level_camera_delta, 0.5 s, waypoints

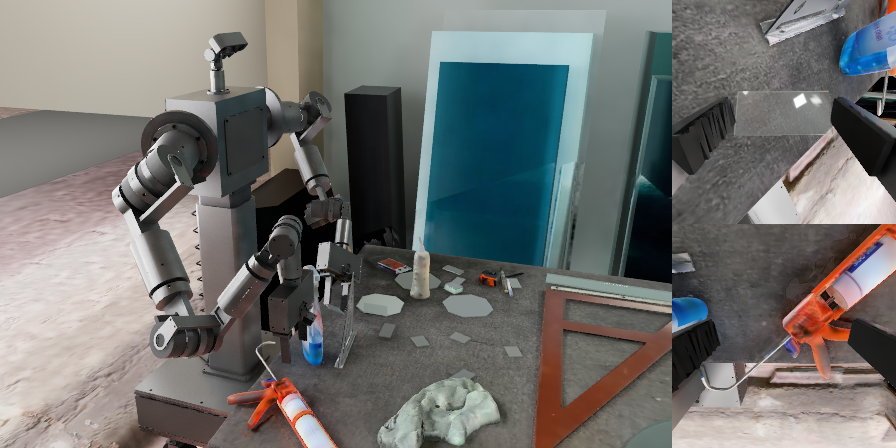R -98 763 1248, 2 100 0, -32 1 -95, 96. L -1 838 1609, -10 75 -65, -61 -57 -56, 72. Camera 896, 0 34 94, 100 0 0

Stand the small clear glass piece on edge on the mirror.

L536489546506434567495
